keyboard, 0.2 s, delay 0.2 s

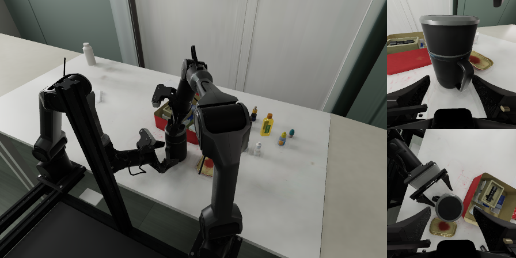R -61 528 628, -28 95 15, 13 -12 98, 98. L -93 661 603, 78 38 51, 55 -1 -84, 98. Camera 703, 0 67 74, 100 0 0

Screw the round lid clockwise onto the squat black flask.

L> d5 f4 w4
